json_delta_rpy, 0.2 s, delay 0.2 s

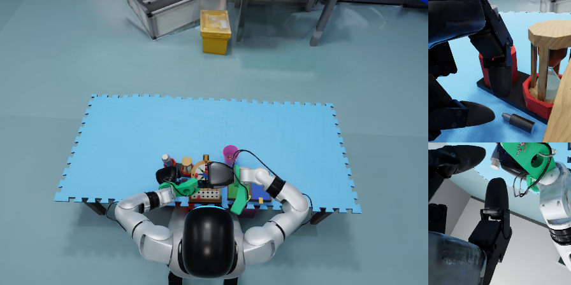R 231 3 236, 34 38 -86, -37 90 25, 19, tips 7 72 125, 4 102 118, -42 46 51. L 323 136 48, 19 -24 -95, -98 -2 -19, 15, tips -4 -78 126, -5 -100 122, -46 -48 60. Camera -132 -2 1105, 52 -1 -85, 1 -100 2

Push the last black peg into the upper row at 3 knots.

{"right": {"position": {"x": -0.4, "y": -0.1, "z": -0.1}, "grip": 0.28}, "left": {"position": {"x": 1.8, "y": -0.3, "z": -6.0}, "rotation": {"roll": 0.5, "pitch": -0.2, "yaw": 0.0}, "grip": 0.12}}
